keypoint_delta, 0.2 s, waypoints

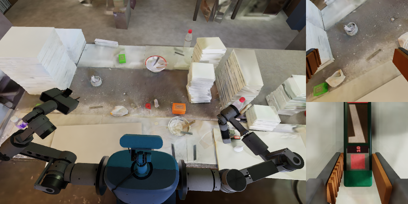R 506 1044 384, 44 90 -1, -4 1 -100, 26. L -428 713 492, 3 64 77, 83 41 -38, 68. Camera 1084, 1 85 53, 100 -1 0

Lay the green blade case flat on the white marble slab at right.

R500503500501500524499501477 L500500500
